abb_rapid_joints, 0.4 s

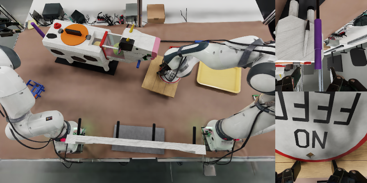R joints 14 17 30 -133 78 174 76, 447 -141 100, 20 51 -84, -93 36 0, 62. L joints 14 41 47 -73 -81 65 -57, 624 794 368, 38 -82 -42, 91 42 1, 59. Camera -85 10 1040, 35 2 -94, 0 -100 -2
T_ROB_R: MoveAbsJ [13.8,17.4,29.7,-133.0,78.0,174.2,75.9], vmax, fine, tool0;
T_ROB_R: g_MoveTo 61.5;
T_ROB_L: MoveAbsJ [14.2,41.1,46.7,-73.1,-81.4,65.0,-57.3], vmax, fine, tool0;
T_ROB_L: g_MoveTo 59.0;

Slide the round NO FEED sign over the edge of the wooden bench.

T_ROB_R: MoveAbsJ [10.8,13.1,31.0,-138.2,84.7,171.6,68.4], vmax, fine, tool0;
T_ROB_R: g_MoveTo 60.6;
T_ROB_L: g_MoveTo 58.6;
